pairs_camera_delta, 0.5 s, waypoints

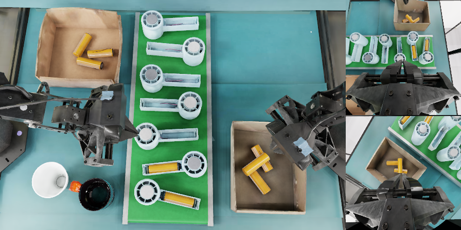R 229 70 665, -32 47 82, -58 -78 22, 0. L -88 38 643, 64 24 73, -2 96 -29, 0. Camera 781, -1 -27 -96

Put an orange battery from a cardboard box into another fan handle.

R: position x=+4 y=+8 z=+14 rotation rx=-0.6 ry=+0.8 rz=-0.6 | L: position x=-5 y=-5 z=+30 rotation rx=+0.4 ry=+1.5 rz=-0.4 grip=+1
